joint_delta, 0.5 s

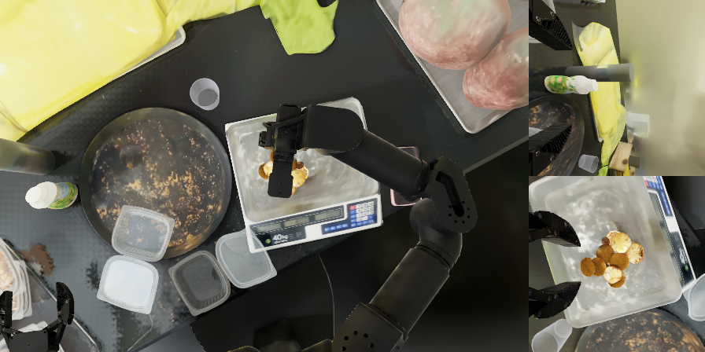R joints -65 -63 59 -104 9 -22 97, 426 -280 183, 1 0 -100, 51 86 0, 56. L joints 26 12 52 -159 36 60 -31, 372 336 272, 93 -26 -27, -26 -97 2, 105. Camera 319 -188 1396, 5 -2 -100, -42 -91 0

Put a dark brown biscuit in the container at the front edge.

R442514569542489432481499
